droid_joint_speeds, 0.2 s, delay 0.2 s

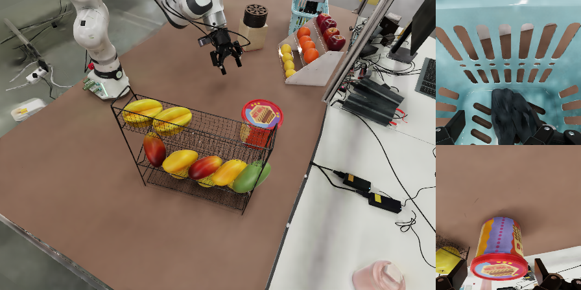R joints 35 -3 -10 -138 -64 149 -80, 547 -338 232, 60 -23 -77, 36 93 0, 86. L joints -10 43 27 -95 -59 121 125, 687 570 69, 15 -49 -86, -97 -24 -3, 86. Camera 855 -1143 871, -23 54 -81, 88 47 6

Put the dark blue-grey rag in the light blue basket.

[0.00, 0.00, 0.00, 0.00, 0.00, 0.00, 0.00, 0.00, 0.00, -0.32, 0.04, 0.05, 0.28, -0.22, -0.27, 0.00]
